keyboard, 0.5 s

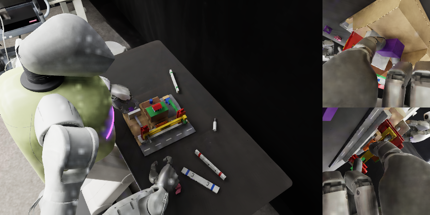R -3 955 425, -23 59 77, -95 4 -31, 25, tips -41 -76 199, -38 -107 197, -20 -74 103, 1 -77 96, 20 -84 87. L -147 953 699, 38 86 -34, 80 -12 58, 20, tips -43 78 197, -42 107 198, -20 74 102, 0 76 96, 18 82 86. Camera 1023, 0 80 60, 100 0 0

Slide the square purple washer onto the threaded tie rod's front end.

R> a17 f14 s66 k8 e2 l1 z2 L> x20
